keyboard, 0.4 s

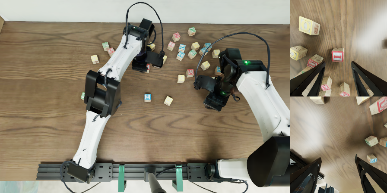R 282 664 220, 0 100 -1, 49 1 87, 79. L 8 737 412, 14 99 7, -19 10 -98, 63. Camera 787, 2 95 32, 100 -2 0

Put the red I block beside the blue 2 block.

L> f22 x1
